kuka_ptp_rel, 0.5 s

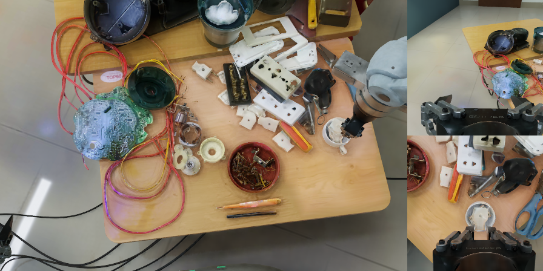R joints 49 49 -131 96 95 -30 -4, 399 -326 72, -1 0 -100, 72 -69 0, 21. L joints 108 -78 -74 -135 -15 34 41, 300 347 249, 79 -18 -59, -25 -97 -4, 104. Camera 132 8 1073, 28 -4 -96, -14 -99 0

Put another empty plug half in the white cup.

R: PTP_REL {A1 -1.44, A2 3.39, A3 -2.70, A4 -1.55, A5 2.57, A6 3.90, A7 0.16}
R: GRIP(7.7)
